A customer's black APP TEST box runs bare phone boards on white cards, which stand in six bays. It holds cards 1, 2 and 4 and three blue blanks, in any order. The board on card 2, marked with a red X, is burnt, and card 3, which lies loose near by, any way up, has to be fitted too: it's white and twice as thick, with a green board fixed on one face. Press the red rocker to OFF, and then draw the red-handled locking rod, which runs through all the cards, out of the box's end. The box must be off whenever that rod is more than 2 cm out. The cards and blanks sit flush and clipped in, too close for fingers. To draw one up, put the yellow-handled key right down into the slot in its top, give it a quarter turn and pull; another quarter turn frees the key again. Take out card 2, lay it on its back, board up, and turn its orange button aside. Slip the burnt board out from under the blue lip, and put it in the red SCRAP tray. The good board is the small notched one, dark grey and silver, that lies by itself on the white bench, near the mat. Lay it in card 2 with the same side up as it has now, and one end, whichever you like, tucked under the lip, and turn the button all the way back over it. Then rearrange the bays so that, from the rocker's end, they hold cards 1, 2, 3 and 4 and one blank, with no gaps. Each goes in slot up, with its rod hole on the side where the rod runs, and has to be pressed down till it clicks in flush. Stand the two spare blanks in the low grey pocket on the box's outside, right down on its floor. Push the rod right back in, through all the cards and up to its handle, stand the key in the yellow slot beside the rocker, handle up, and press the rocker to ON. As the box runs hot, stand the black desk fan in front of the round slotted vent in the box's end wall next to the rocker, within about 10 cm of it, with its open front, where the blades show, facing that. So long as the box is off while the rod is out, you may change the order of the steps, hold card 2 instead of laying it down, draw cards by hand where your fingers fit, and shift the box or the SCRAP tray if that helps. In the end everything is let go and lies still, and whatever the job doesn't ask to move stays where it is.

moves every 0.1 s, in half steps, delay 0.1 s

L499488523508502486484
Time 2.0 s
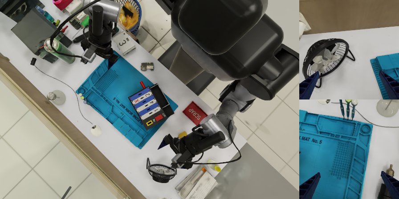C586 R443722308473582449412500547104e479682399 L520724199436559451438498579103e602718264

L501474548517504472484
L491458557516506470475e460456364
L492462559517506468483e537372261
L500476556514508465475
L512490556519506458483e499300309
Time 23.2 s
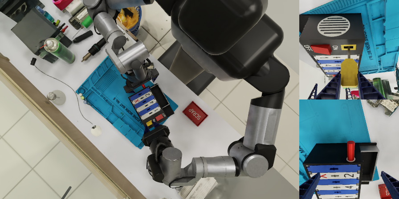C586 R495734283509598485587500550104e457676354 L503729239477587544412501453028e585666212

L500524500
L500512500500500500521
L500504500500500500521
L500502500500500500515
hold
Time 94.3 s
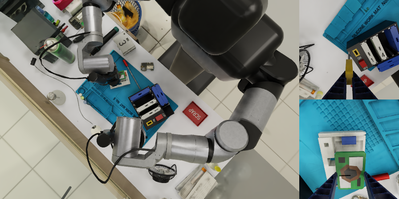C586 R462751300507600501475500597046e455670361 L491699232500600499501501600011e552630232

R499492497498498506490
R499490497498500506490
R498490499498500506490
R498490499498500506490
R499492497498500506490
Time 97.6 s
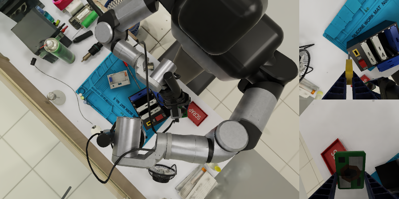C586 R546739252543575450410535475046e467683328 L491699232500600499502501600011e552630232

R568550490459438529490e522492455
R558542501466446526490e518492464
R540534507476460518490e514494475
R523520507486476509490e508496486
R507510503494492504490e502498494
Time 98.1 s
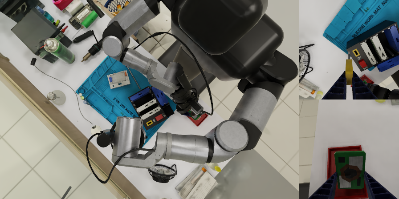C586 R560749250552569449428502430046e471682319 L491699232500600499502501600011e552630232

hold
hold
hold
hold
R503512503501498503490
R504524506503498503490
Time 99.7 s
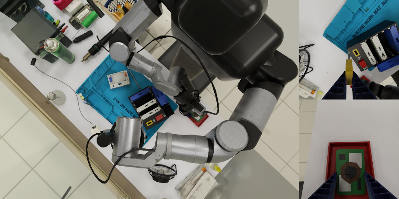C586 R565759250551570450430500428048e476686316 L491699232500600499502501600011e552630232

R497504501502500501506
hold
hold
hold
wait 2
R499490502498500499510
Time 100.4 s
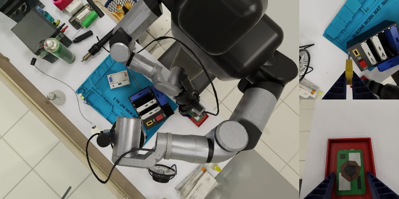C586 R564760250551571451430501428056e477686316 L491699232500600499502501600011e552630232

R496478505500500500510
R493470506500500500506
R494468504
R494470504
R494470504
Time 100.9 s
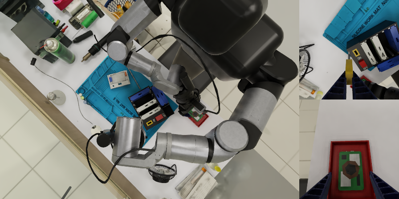C586 R563755251551571451430500428065e474684316 L491699232500600499502501600011e552630232

R494470504
R497480503
R497492501
hold
hold
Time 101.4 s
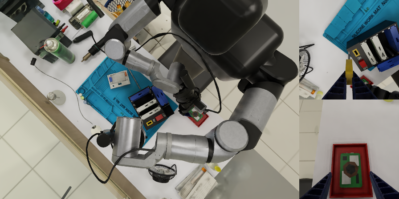C586 R563750252551571451431500428065e473681316 L491699232500600499502501600011e552630232

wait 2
R494498500504506500500e499500502
R483494500514518492500e495502509
R471486504525534486500e489504517
R455480510538548480500e485506527
R449472521546558475500e481506533
R442466533551564473500e478506539
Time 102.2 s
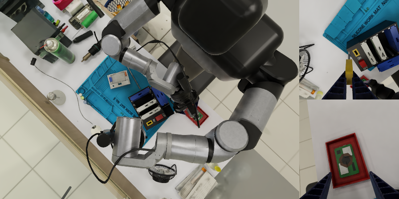C586 R555747254545577454414523454065e470682320 L491699232500600499502501600011e552630232

R444460551557564470500e476506544
R447452565561564470500e477504547
R451444577562560473500e479502550
R455440588559554476500e480502552
R457438593556548479500e480500552
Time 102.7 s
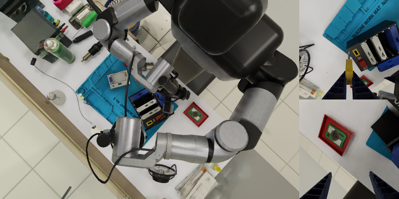C586 R541736271545586475418551528065e465682331 L491699232500600499502501600011e552630232

R462440592551540484500e484498547
R467444586545532490500e488498542
R472452573535524492500e491498535
R479466554524516494500e494498528
R487480534513508499500e495498518
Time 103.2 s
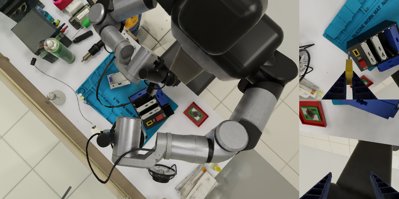C586 R533722293550586497439538569065e461682342 L491699232500600499502501600011e552630232

R495492513506502500500e499500504
hold
hold
hold
hold
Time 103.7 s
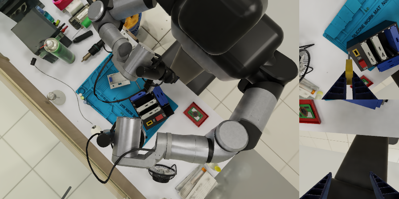C586 R532720296551586500440535572065e460681344 L491699232500600499502501600011e552630232

R496508500501504503500e500500506
R481530504506514511500e496498516
R463556513512526520500e494496528
R447576525516536525500e491492539
R437586536518542531500e490488548
R431588544517546534500e490486548
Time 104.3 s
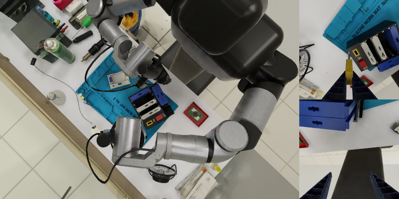C586 R522732298535593497454520587065e459680350 L491699232500600499502501600011e552630232

R430584552515546534500e491484550
R434574560512544530500e493482551
R441560559509540527500e496482548
R453546555507532522500e497484540
R468532543504524517500e499488530
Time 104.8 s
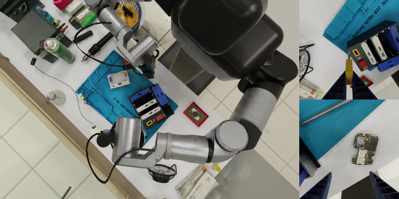C586 R504751310506600498490502599065e457676361 L491699232500600499502501600011e552630232

R482518530503514510500e500492517
R497506514e501496509
R500502504
hold
hold
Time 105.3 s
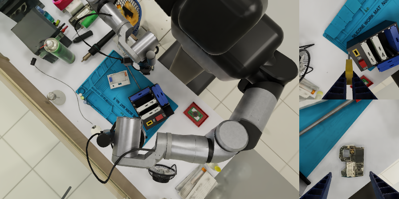C586 R500754314500600500499500600065e457674365 L491699232500600499502501600011e552630232

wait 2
R499512504
R496524505500498500500
R493530506
R492530503501498498500
R497526503
R497522503
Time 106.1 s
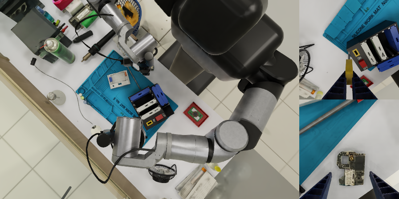C586 R499760315501600499497501600065e458676367 L491699232500600499502501600011e552630232

R499512502502500501467
R502504501502500501467
R500502500500500500480
R498502499500500500486
R498500499500500500486
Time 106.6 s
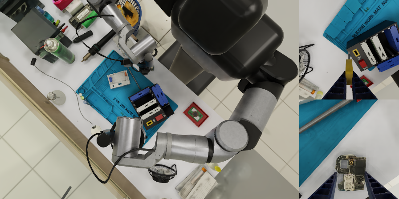C586 R499762315501600500497500600047e458677367 L491699232500600499502501600011e552630232

R498500499500500500486
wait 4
R500488500
R500476500
R499468497
R499468497
R499468497
R499468497
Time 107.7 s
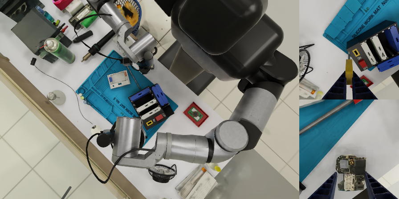C586 R499756315501600500497500600047e457674366 L491699232500600499502501600011e552630232

R499468497
R499476497
R499488497
R500496500
hold
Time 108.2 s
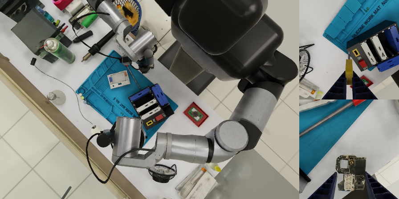C586 R499752315501600500497500600047e456671366 L491699232500600499502501600011e552630232

hold
R494498498e501500498
R481502493501498503490e500500496
R463508486505494504490e499502491
R447510477506492502490e499504487
R434510470506492500490e499506487
R426510469507492498490e500506483
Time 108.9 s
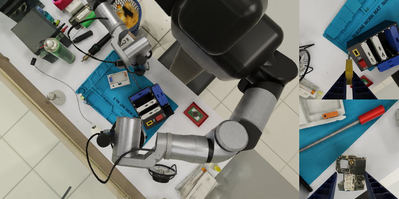C586 R491753312499600503491497600047e456672365 L491699232500600499502501600011e552630232

R422506468508492497490e499506480
R422502468507492494490e499506480
R429498468502492488490e501506481
R434496470501492486490e500504483
R441494475499494485490e501504481
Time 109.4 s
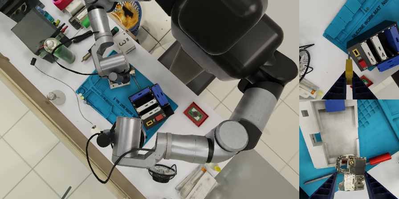C586 R473754305506599509481492598047e456673360 L491699232500600499502501600011e552630232

R451492477496494483490e500504483
R460490480495496485490e501504487
R469490481494498487490e501504487
R480492486494496489490e500502489
R488496491496498494490e500500494
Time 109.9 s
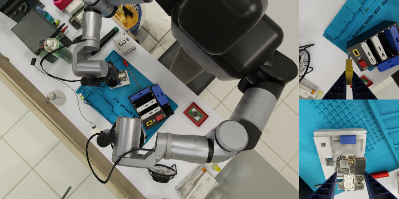C586 R462752300518598506474499597047e456674357 L491699232500600499502501600011e552630232

R496498494e500502496
R501498496
hold
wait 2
R503512499
R503522499
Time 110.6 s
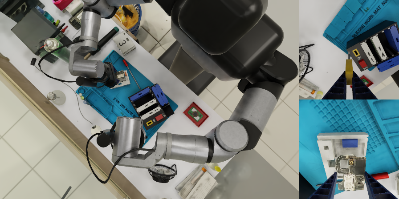C586 R461752299520598505474501597047e456674356 L491699232500600499502501600011e552630232

R502528501501498498490
R501520503
R501516503
R500518500e499496497
R496514499499500502490e496492499
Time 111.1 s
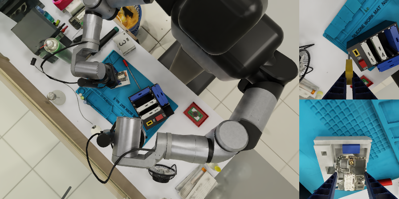C586 R462757299521598505473501596047e457676356 L491699232500600499502501600011e552630232

R487504499500500506490
R487504499498500512490
R492506499496500516490
R499506502495500518490
R501506503495500518490
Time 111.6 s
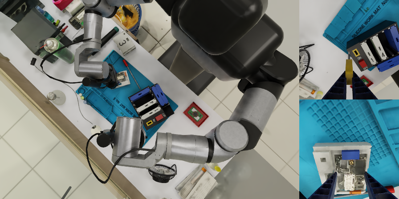C586 R459758299512599503473500596047e456675357 L491699232500600499502501600011e552630232

R504506501494498515490
R504506501494498515490
R503504503499500508490
R503502503
R501504503500500500514
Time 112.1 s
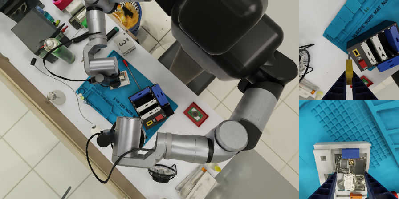C586 R459759299500600499473501596047e456674361 L491699232500600499502501600011e552630232

R501504503500500500509
R501502503500500500506
hold
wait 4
R500488500500500500495
R500476500500500500495
